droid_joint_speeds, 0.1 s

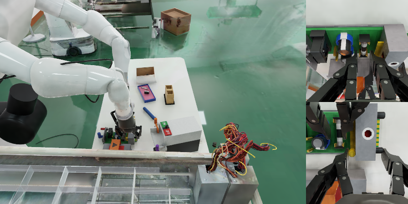R joints 98 -78 -85 32 -89 -67 16, 463 -85 37, 2 26 -97, 100 3 3, 54. L joints -88 81 77 -47 86 55 159, 416 -49 38, 3 -53 -85, 100 4 1, 21. Camera 623 -801 876, -5 77 -64, 100 6 -1

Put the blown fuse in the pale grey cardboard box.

[0.00, 0.00, 0.00, 0.00, 0.00, 0.00, 0.00, 0.58, 0.05, 0.06, -0.02, 0.16, -0.03, -0.02, 0.15, 0.81]
